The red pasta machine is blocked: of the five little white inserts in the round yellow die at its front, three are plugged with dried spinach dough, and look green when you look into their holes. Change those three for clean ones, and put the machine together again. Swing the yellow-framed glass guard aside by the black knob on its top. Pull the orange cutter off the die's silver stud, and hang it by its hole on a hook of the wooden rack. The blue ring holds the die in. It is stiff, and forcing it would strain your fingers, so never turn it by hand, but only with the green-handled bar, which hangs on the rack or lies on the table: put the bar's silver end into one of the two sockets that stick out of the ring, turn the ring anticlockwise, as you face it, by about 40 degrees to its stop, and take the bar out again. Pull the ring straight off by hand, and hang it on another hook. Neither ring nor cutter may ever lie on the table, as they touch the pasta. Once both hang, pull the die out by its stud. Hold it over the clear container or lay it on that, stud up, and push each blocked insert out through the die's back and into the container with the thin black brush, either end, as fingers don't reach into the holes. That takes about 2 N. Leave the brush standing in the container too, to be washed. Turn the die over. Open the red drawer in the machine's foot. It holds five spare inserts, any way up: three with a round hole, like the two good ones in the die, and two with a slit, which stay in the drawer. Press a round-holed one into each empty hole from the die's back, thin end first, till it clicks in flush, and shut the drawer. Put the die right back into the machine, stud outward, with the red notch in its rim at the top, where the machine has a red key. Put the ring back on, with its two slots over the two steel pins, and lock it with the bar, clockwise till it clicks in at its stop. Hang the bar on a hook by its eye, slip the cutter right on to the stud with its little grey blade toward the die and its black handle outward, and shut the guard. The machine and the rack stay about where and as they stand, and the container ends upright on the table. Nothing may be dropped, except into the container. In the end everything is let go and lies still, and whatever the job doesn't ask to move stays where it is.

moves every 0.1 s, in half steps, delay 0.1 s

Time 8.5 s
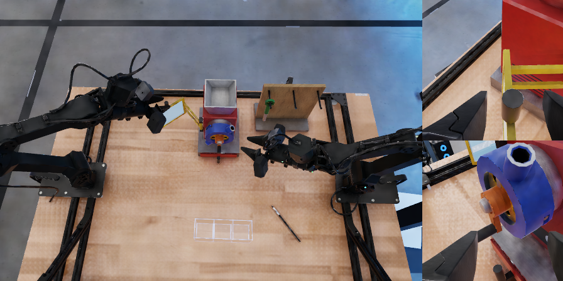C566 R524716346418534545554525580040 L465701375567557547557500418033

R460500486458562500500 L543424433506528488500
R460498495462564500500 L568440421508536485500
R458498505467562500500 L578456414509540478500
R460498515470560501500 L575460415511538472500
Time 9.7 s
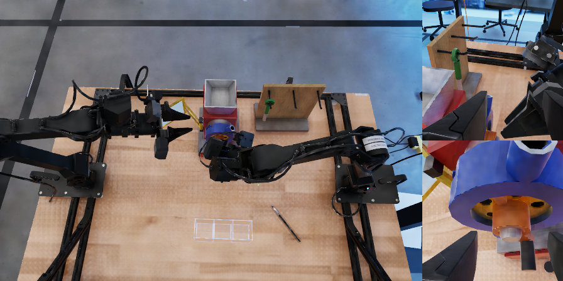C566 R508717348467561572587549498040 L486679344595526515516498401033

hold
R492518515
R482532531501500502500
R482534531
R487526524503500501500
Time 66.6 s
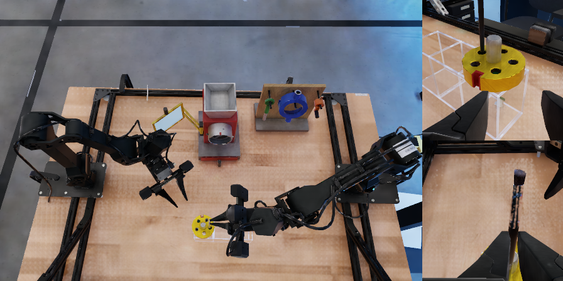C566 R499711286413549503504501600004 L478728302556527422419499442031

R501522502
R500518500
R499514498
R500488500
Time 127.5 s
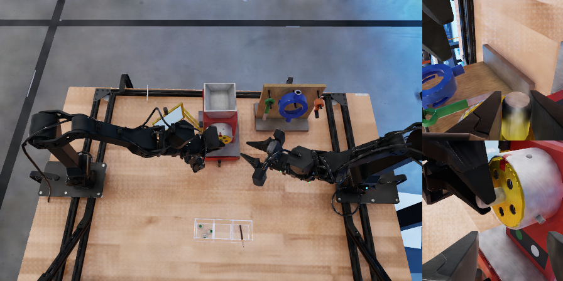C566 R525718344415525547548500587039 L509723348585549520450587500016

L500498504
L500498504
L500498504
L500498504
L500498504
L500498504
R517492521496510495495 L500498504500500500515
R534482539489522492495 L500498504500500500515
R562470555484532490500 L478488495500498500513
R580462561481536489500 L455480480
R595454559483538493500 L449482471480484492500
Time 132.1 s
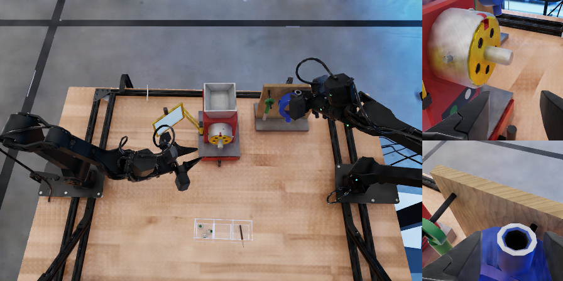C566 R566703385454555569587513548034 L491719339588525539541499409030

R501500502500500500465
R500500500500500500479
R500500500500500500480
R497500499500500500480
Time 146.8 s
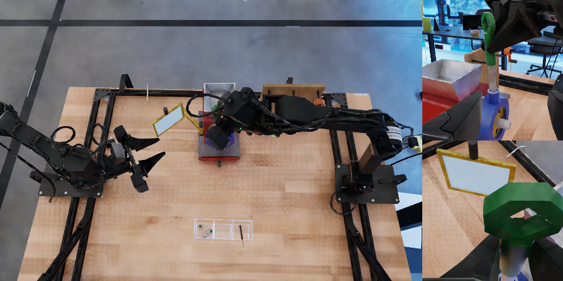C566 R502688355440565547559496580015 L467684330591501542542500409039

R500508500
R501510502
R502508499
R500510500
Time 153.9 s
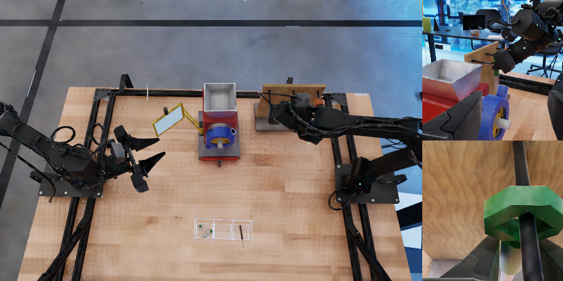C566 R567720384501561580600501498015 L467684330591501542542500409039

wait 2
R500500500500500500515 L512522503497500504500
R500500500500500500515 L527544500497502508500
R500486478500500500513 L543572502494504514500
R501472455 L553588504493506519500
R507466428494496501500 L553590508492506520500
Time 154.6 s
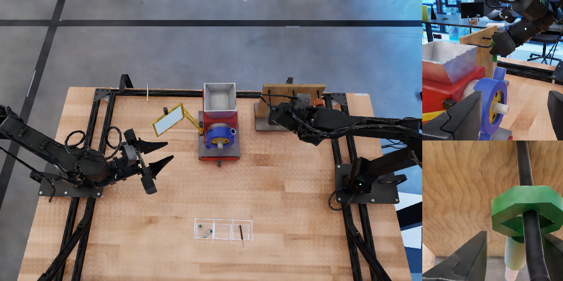C566 R566719381501561580600501499029 L473694331591508541541501409039

R518468412486494498500 L547584506493506519500
R538454413487494506500 L538572506492504515500
R560442422490494511500 L531560505493504512500
R580454477485502520500 L521540503495504509500
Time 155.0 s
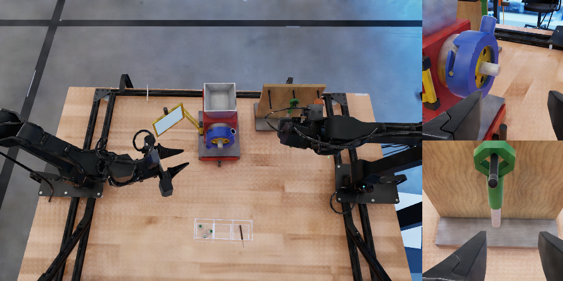C566 R572710365497566575600503502029 L482710333590522537538500408039

R588472526477510526500 L516528501496504506500
R565494557472504525500 L509514500
R538504561470494521500 L503504501
R520506550480492514500
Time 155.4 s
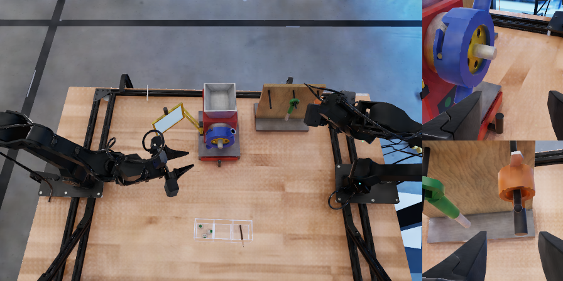C566 R586705370488576564598519496029 L484715333590526535536499407039

R509500533490492511500
R503498516496496506500
R501500506
hold
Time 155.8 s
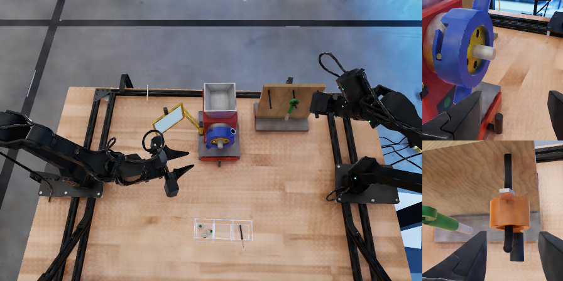C566 R588706375480580557597525499029 L484715333590526535536499407039

hold
hold
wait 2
R495518513502500499513
R491536527502502499513
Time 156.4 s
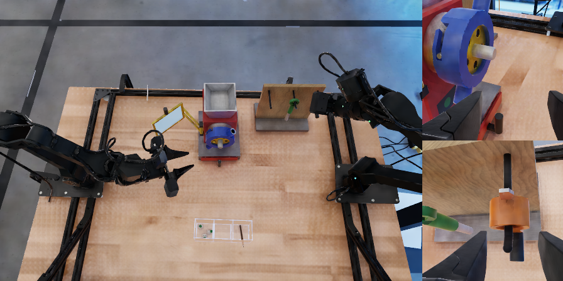C566 R588707376480580557597526498031 L484715333590526535536499407039

R491536527500502500507
R494526520
R496514511
R499506503
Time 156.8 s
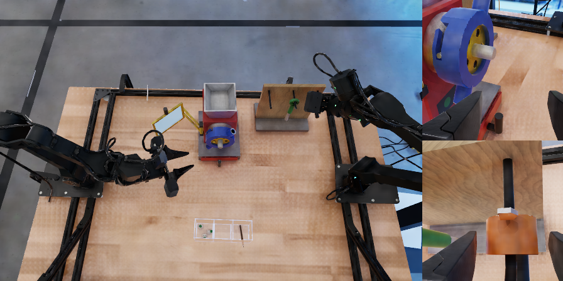C566 R587713380481580557597526497041 L484715333590526535536499407039

hold
hold
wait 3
R500500500502500499460
R500498500503500501460
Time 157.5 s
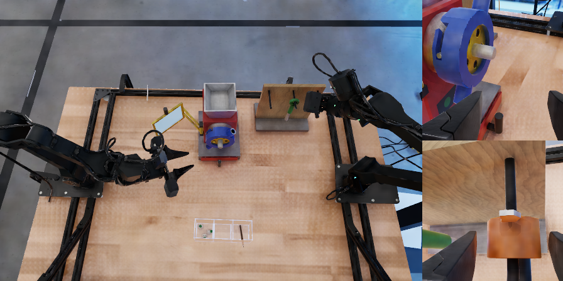C566 R586713380480580557597526498035 L484715333590526535536499407039

R500500500500500500472
R500500500500500500472
R498500501500500500472
R501492493
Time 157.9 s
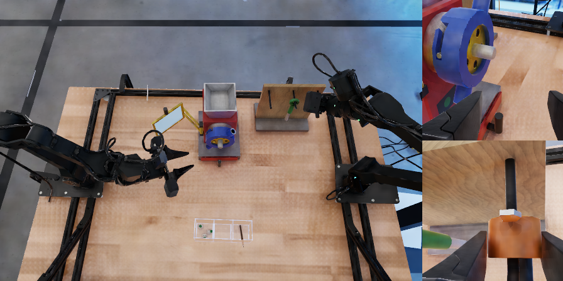C566 R586713380480579557597526498029 L484715333590526535536499407039

R499480489500498500490
R500486467
R500496449
R497502437
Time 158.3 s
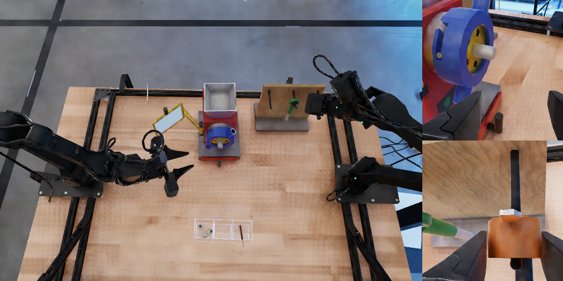C566 R586711376480579557597525499029 L484715333590526535536499407039

R493504439498502501490
R461510437494504496490
R430514434492506493490
R407510431499504494490
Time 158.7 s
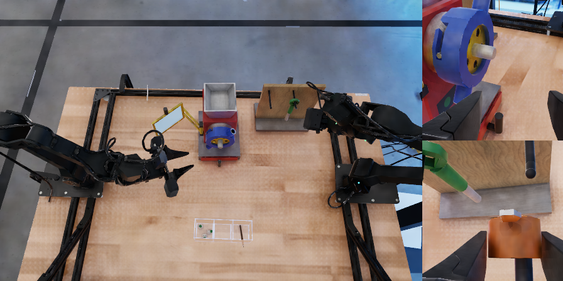C566 R581711363481580556597525497029 L484715333590526535536499407039

R399506433507502497490
R398502436510498502490
R398504436509496505490
R395508437506492504490
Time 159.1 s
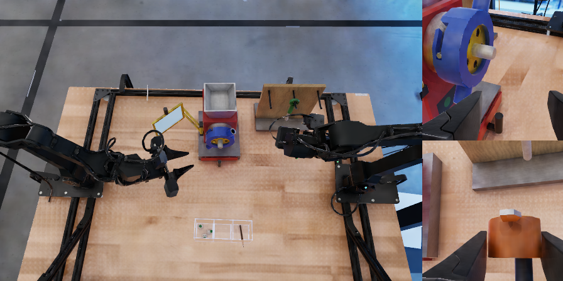C566 R561713350484579559598522498029 L484715333590526535536499407039

R394510440504492505490
R391516448500492504490
R386516457498492505490
R382518472495496504490
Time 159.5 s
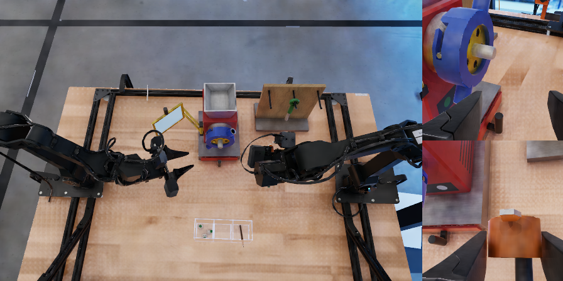C566 R540716339478577560597525504029 L484715333590526535536499407039

R382522481495496503490
R386522495496500502490
R392520501496502502490
R416516509498504501490
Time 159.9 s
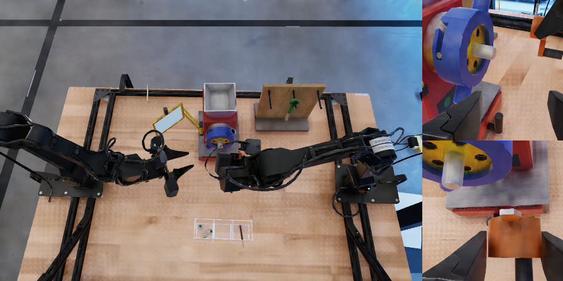C566 R517721336476578557596526504029 L484715333590526535536499407039

R439514516498506501490
R470508521
R490502525
R501502515
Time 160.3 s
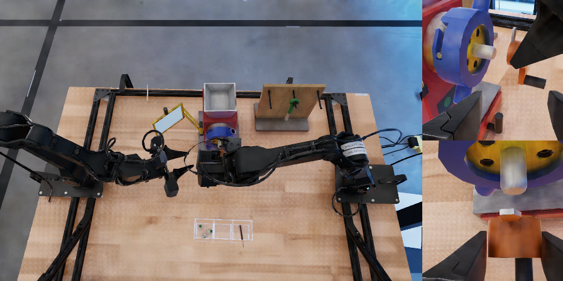C566 R506723340478579557596527501029 L484715333590526535536499407039

R501500506
hold
hold
hold
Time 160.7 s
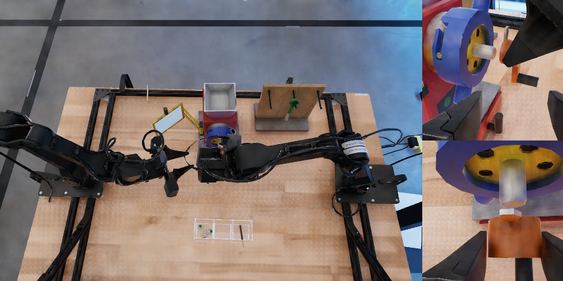C566 R506723341478579557596526501029 L484715333590526535536499407039

hold
R499502503
R499504507
R500506509
R500506509500502500490
R497504508
R497502508
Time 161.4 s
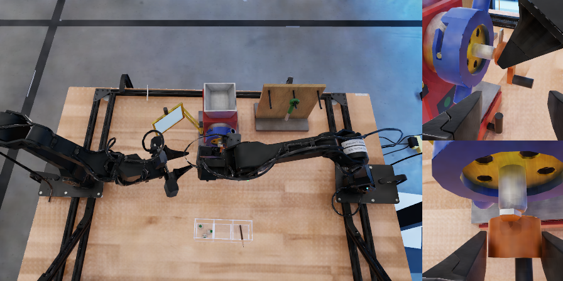C566 R506724343478579557596527501029 L484715333590526535536499407039

R500500509
R501500511
R501500511
R501500511
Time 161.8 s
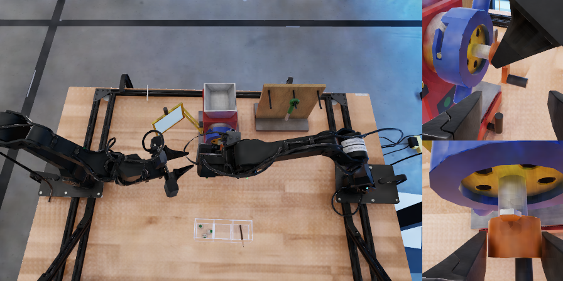C566 R506724344478579557596527500029 L484715333590526535536499407039

R500500509
R500500509
R501500511
R498500510
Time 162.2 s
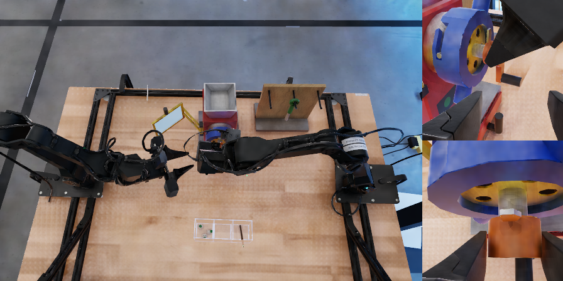C566 R506724346478579557596527500029 L484715333590526535536499407039

R498500510
R500500509
R500500509
R500500509
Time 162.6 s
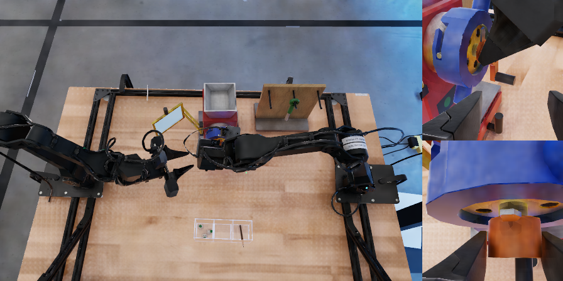C566 R506725348478579557596527500029 L484715333590526535536499407039

R501498511
R500500509
R500500509
R500500509
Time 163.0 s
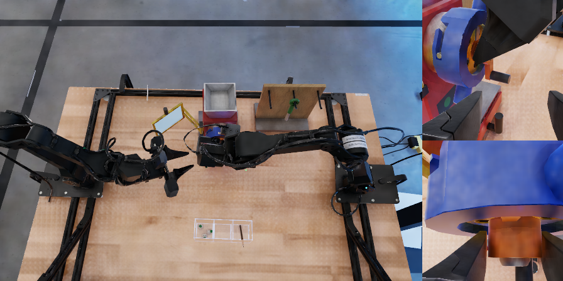C566 R506724350478579557596527500029 L484715333590526535536499407039

R500500504
hold
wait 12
R501500502501500502514 L488484517496498502495
R501500502501500502514 L477470535495498503495
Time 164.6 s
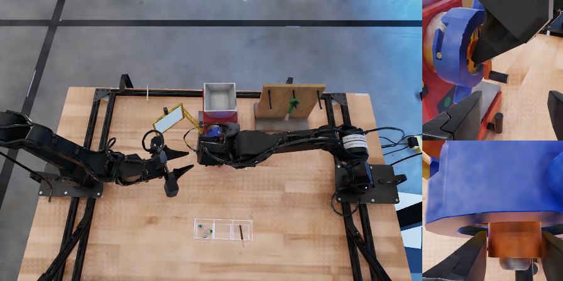C566 R506725350478579557596527500029 L484714333590526535537499407039

R505482487500500500512 L457454558491496509500
R509466467 L443450570491496513500
R521456457506480499500 L430450576492492520500
R536456454512464497500 L425458576492492524500
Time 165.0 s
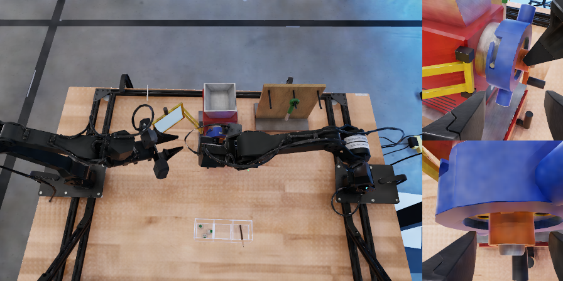C566 R508720347477579557596527502041 L475706345586535537540496409035

R545462456518444496500 L429464574492490526500
R553466461521436497500 L435472573493488528500
R558468463524432499500 L460482566493488523500
R561468462523432502500 L481492562495488518500
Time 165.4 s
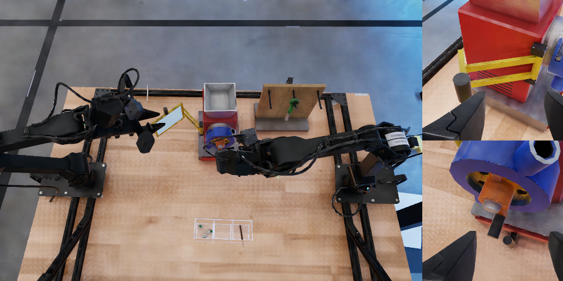C566 R517712340457573554589522541041 L462699361576551541548499412035

R561468462523430507500 L498504543496490511500
R560466462524430508500 L507504528500492504500
R555462462523432511500 L506506513
R555462462523432511500 L502502504
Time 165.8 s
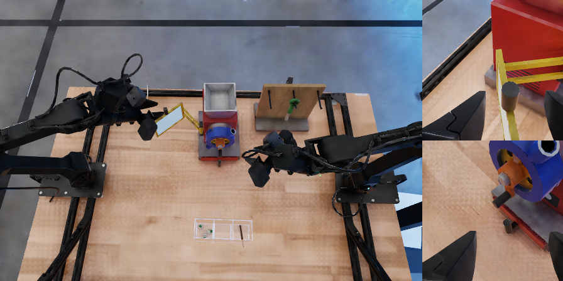C566 R529705333432563538558515580041 L461699368569557544553501415035

R550464465521436512500
R545466465521440512500
R538472473518450509500
R533478475514458506500
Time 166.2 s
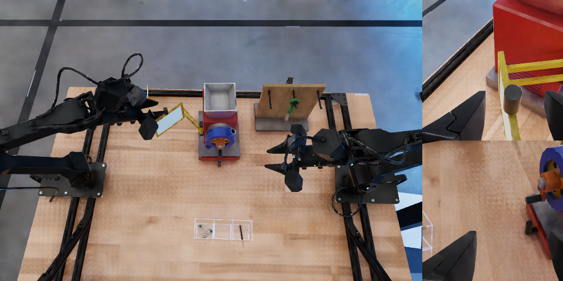C566 R538697326417554513519506598041 L461699369569557544554501416035

R523486482511472504500
R516492488508480503500
R508494494504490503500
R503498496
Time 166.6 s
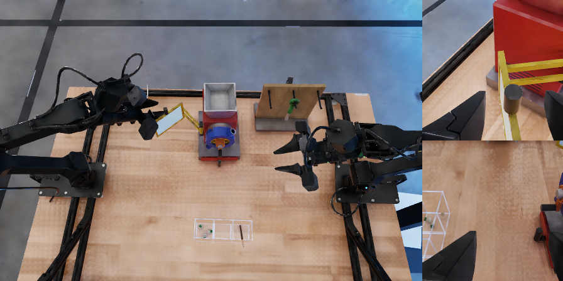C566 R543694324414551501501500600041 L461699369569557544554501416035

hold
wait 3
L514520506
L526540517
L526540517
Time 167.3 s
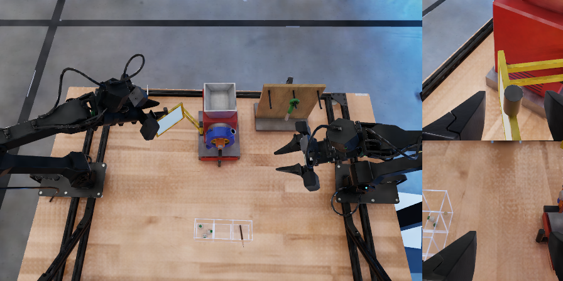C566 R543694323414551500499500600041 L463702370569557545554501416035

L519530513
L511516504
L503506501
hold
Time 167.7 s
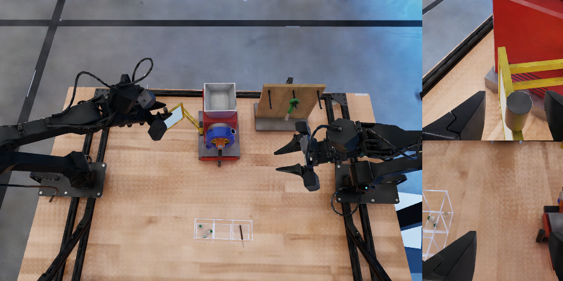C566 R543694323414551499499500600041 L466707372569557545554501416035

hold
hold
L500500500500502500493
L500500500500502500493
L500500500500500500486
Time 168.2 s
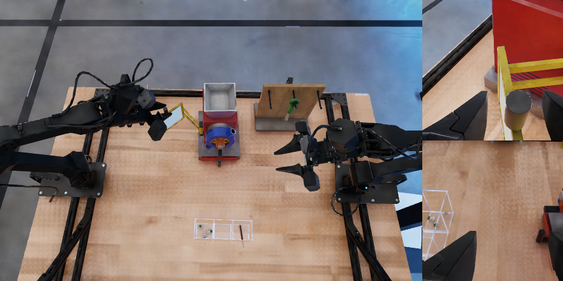C566 R543694323414551499499500600041 L466707372569557544554500416031

L500498500500500500486
L500500500500500500486
L501500502500500500489
L501500502500500500491
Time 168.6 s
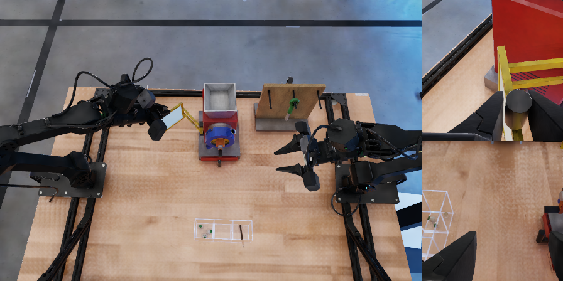C566 R543694323414551499499500600041 L466707372569557544553501415014

L500500500500500500491
L500502500500500500495
L500500500500500500495
L497502470498506501495
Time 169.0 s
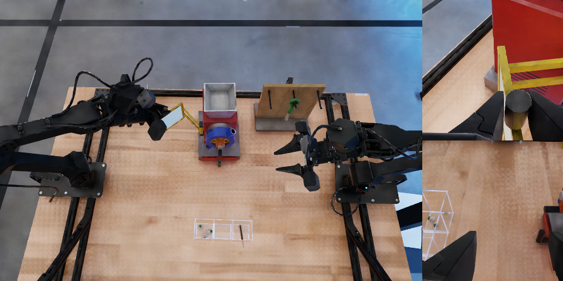C566 R543694323414551499499500600041 L466707372569557544553501416013

L491502444498508501490
L497502419500512500490
L506502406500514500490
L523502405498516501490
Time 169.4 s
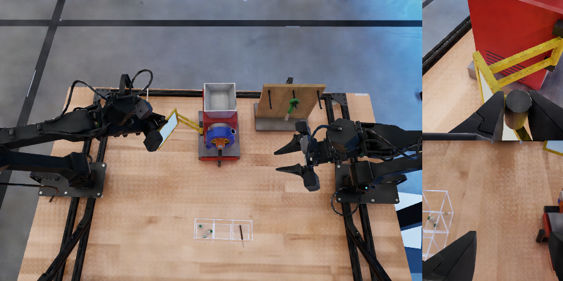C566 R543694323414551499499500600041 L465707360571557541549501413014

L538500408497516499490
L555498420499514498490
L566498429499514498490
L577498443500514500490
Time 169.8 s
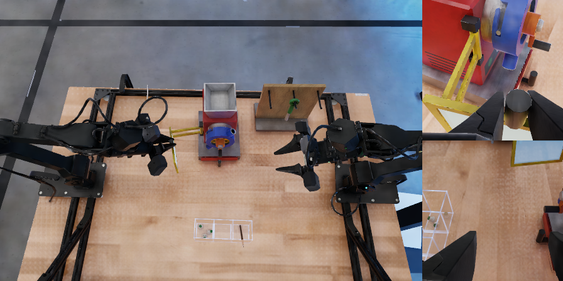C566 R543694323414551499499500600041 L474707342576557531537500407013

L585496455500514500490
L593494473502514499490
L596496487502514499490
L588494502502514499490
